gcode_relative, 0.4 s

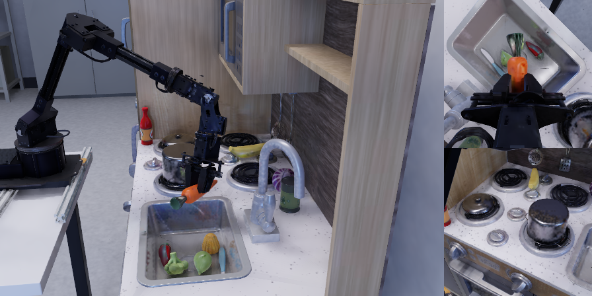R 334 -213 85, -18 -27 -94, -70 71 -8, 19. Camera 291 -917 457, 12 91 -39, 99 -13 0

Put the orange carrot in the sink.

G91 G1 X-9.0 Y-39.5 Z-19.4 A0.4 B0.9 C-7.9 S0.0
